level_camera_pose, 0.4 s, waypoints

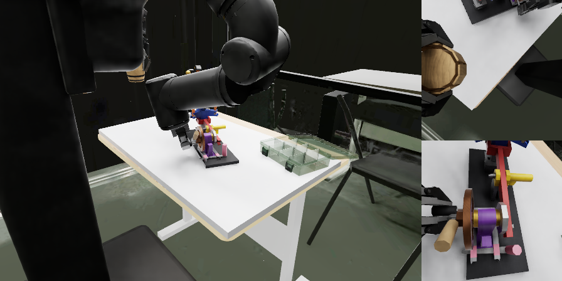R -86 354 801, 14 90 42, 28 37 -88, 17. L -292 155 1061, -6 97 -23, -99 -3 14, 68. Camera 402, 0 40 92, 100 0 0
R478588450514590542528537412017 L427539515494597477401497514068

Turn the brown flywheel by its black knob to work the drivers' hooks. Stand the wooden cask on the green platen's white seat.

R478584453513589543528538412000 L438525511497597477400498506027
